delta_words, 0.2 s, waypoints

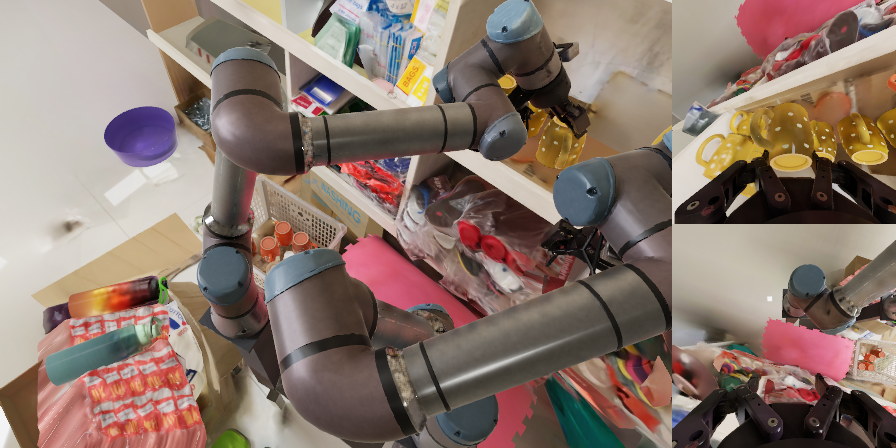R 420 646 339, -1 100 0, -88 0 48, 88. L 487 593 656, 67 75 2, -29 23 93, 61. Camera 1723, 0 82 57, 100 0 0

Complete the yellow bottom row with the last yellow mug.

R right 0 L right 19 up 21 near 19 tipnear 1 cw 14 tipright 8 close 41
